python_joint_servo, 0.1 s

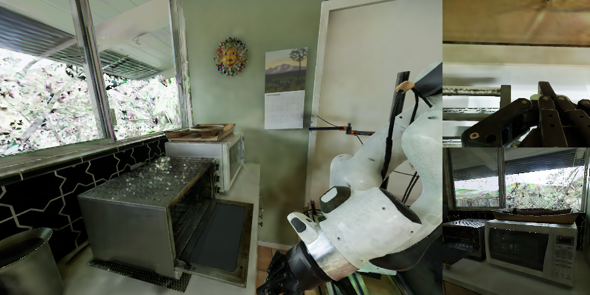R joints -8 -39 81 -164 -3 176 72, 266 368 48, 64 10 -76, -15 99 1, 0. Camera 241 661 477, 36 -90 -23, -93 -36 -4
arm.servo_j([-0.131, -0.683, 1.416, -2.868, -0.052, 3.066, 1.256])
arm.gripper.move(0.000)

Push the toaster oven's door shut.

arm.servo_j([-0.256, -0.732, 1.520, -2.870, -0.053, 3.137, 1.289])
